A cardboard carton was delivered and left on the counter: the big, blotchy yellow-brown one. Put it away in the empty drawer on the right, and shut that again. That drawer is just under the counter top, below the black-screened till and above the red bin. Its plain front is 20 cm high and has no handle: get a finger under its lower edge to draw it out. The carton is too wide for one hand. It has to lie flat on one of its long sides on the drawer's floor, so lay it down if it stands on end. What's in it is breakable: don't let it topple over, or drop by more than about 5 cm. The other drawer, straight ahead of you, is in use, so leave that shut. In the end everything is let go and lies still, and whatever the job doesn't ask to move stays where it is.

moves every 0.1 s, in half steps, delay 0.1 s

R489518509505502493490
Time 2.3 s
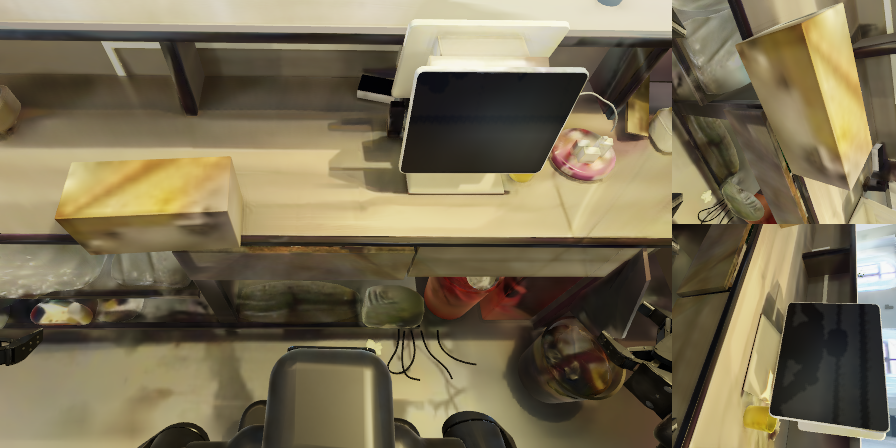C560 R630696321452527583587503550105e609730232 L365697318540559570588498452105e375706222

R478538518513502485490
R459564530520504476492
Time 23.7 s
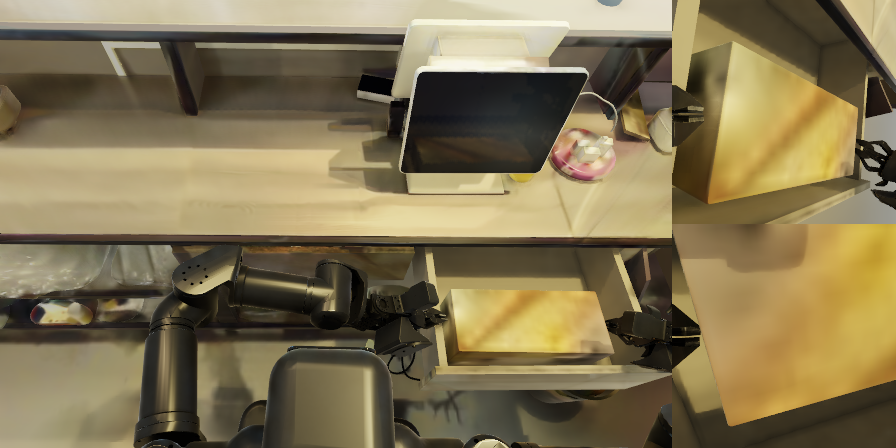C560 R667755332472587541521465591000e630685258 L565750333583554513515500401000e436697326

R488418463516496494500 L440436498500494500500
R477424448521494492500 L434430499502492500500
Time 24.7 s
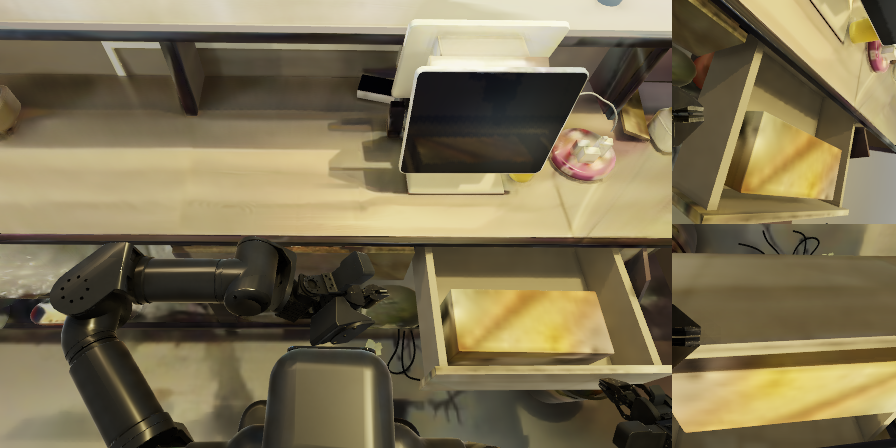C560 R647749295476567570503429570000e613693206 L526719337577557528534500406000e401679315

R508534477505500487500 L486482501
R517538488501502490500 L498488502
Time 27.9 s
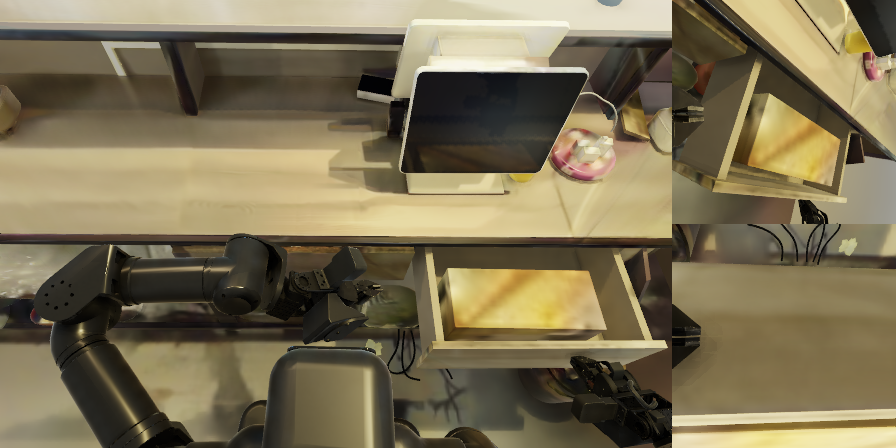C560 R646763315481568571500428569000e615705214 L524716337576558529535500407000e399677314

R475494591
R475494591
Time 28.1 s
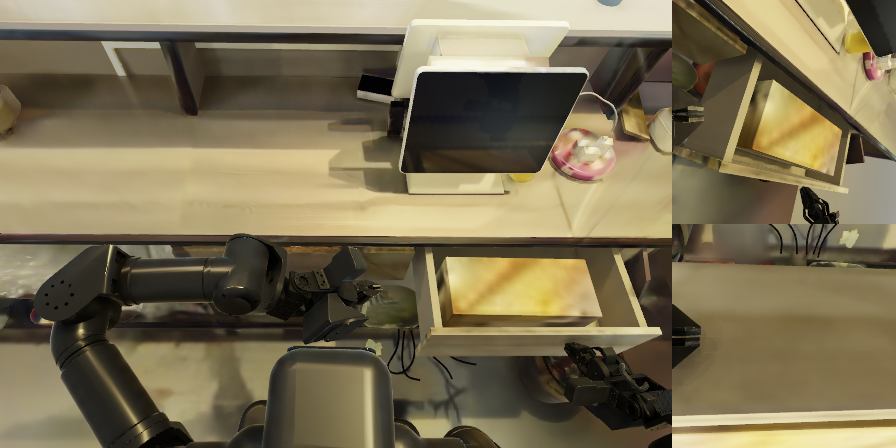C560 R644763326481568571500427569000e618706219 L524716337576558529535500407000e399677314

R475494593
R475494593
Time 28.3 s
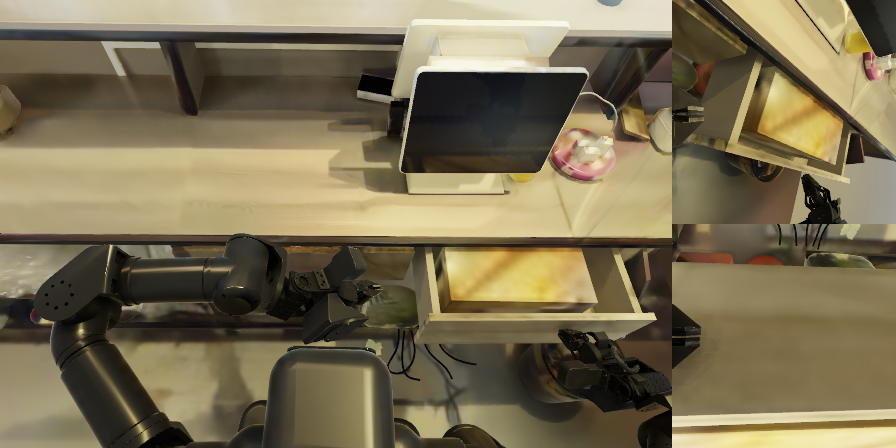C560 R642763334481568571500427569000e621706225 L524716337576558529535500407000e399677314

R475494591
R477494589
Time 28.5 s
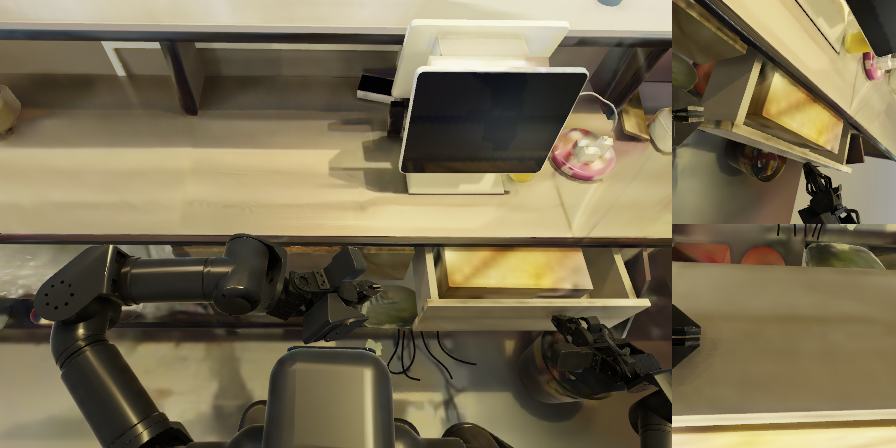C560 R641763343481567571499427569000e623705230 L524716337576558529535500407000e399677314

R479494589
R479494589
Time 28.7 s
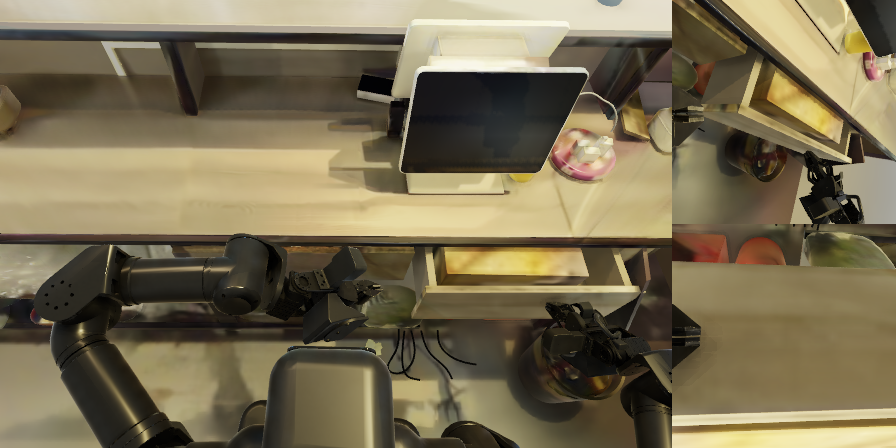C560 R639763349481567571500427569000e625704235 L524716337576558529535500407000e399677314

R480494582e517482571
R482496576e513476569
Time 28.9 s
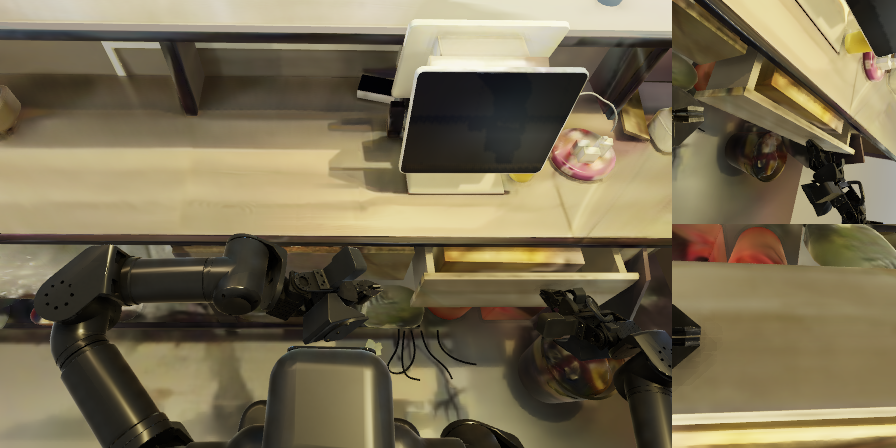C560 R638763358480567571500427568000e627702242 L524716337576558529535500407000e399677314

R487496568
R486494560
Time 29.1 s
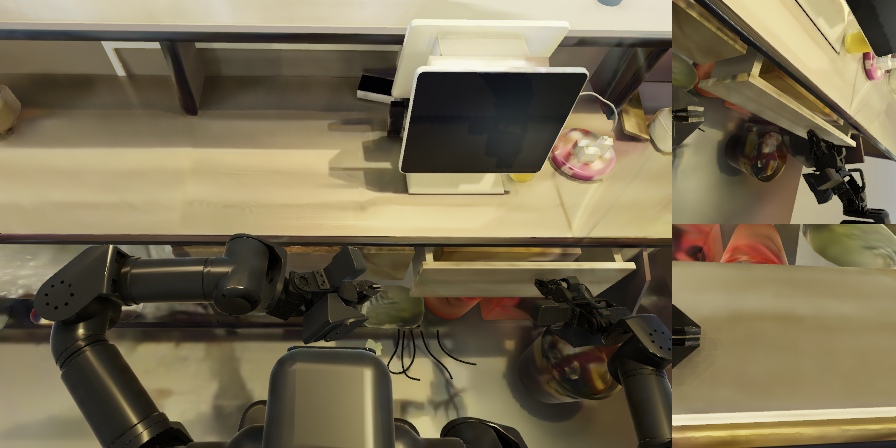C560 R636763365480567572500427568000e628699249 L524716337576558529535500407000e399677314

R491496549
R492498541
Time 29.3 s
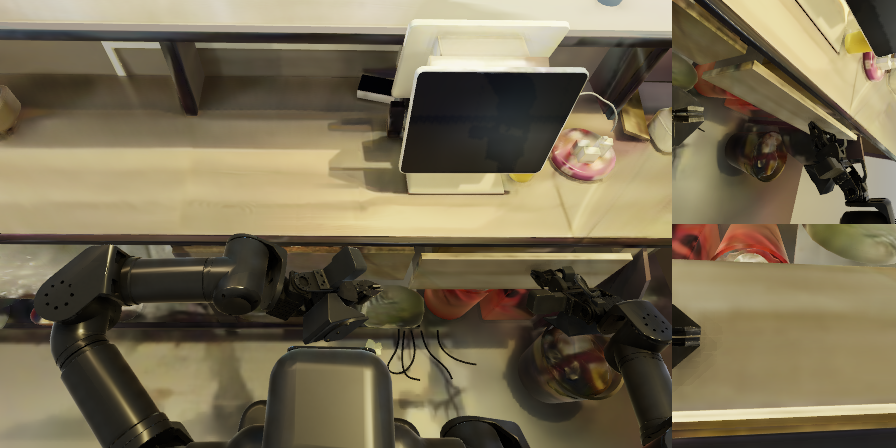C560 R635762371480566572500426568000e629694256 L524716337576558529535500407000e399677314

R497500530
R502504520495496494500e487434572
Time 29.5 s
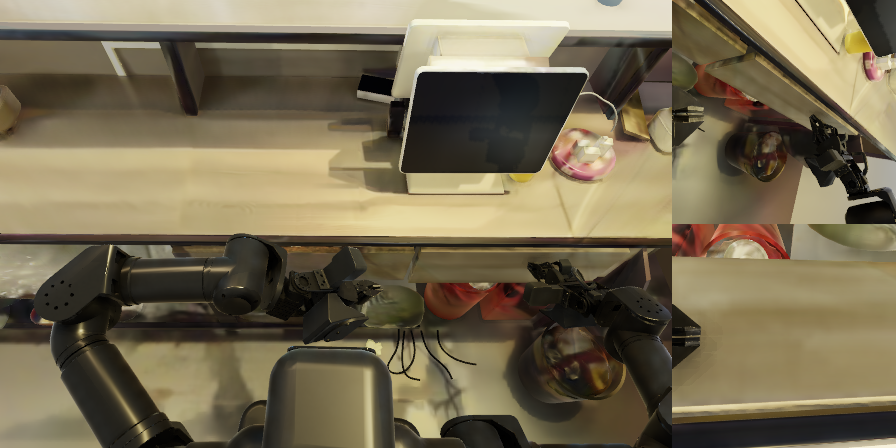C560 R634761376479565573501425566000e629685264 L524716337576558529535500407000e399677314

R501518508494498497500
R501514506
